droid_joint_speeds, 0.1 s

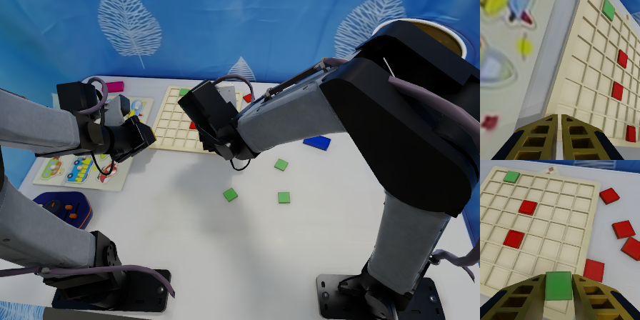R joints 50 105 55 -1 26 31, 333 53 48, 69 15 -71, 18 -98 -4, 23. L joints 14 89 31 2 28 -17, 328 232 20, 58 -33 -74, 20 -83 52, 2. Camera -79 -21 555, 55 5 -84, 4 -100 -4

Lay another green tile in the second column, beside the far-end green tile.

[0.00, 0.57, 0.89, -0.54, 0.10, 0.13, 0.82, 0.02, 0.00, 0.00, -0.01, 0.01, 0.02, 0.98]
